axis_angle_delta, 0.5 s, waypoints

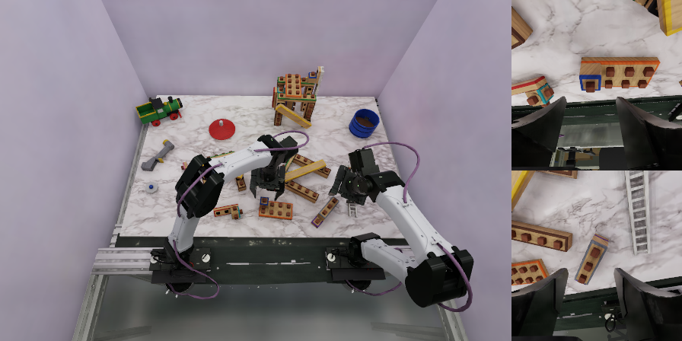R 198 -256 114, 41 0 -91, -34 -93 -16, 66. L 211 8 85, 0 0 -100, -13 -99 0, 68. Camera -161 69 939, 48 -3 -87, -1 -100 2

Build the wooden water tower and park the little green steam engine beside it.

right position: -0.1 0.0 0.0; rotation: -0.21 0.98 -0.01 0.2
left position: -0.1 0.1 -3.7; rotation: -0.17 0.91 0.38 0.5; gripper: 6.7
